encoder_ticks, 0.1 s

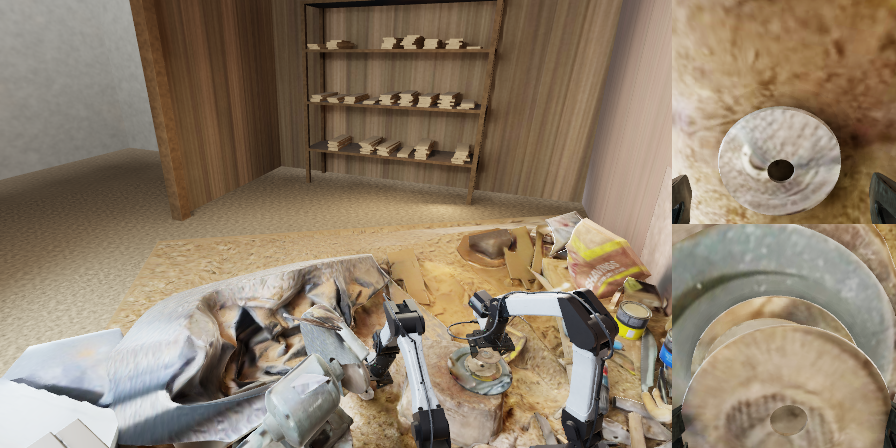R joints 24 100 67 -46 8 23, 329 -77 83, 23 -5 -97, 0 -100 5, 91. L joints 7 149 81 -13 -19 -8, 419 301 -154, 10 34 -93, 30 -91 -30, 89. Camera -621 455 998, 91 -3 -41, -3 -100 0
2319,3184,2806,1526,2140,2304,91,2131,3739,2966,1897,1833,1953,89

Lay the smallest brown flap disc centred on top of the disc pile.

2338,3173,2799,1532,2155,2327,77,2130,3742,2965,1898,1832,1956,88
